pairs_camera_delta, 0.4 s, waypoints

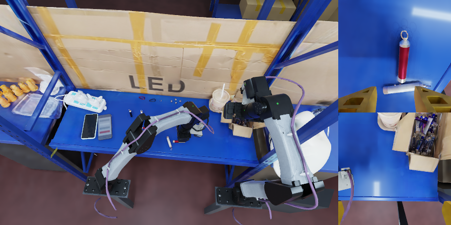R 293 6 777, 0 11 99, 100 8 -1, 93. L 61 122 994, -17 50 85, 7 87 -49, 33. Camera 967, 2 -53 -85

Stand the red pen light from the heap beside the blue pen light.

R: position x=+0 y=+0 z=+0 | L: position x=+20 y=+20 z=+18 rotation rx=-2.4 ry=+1.2 rz=+1.8 grip=-1
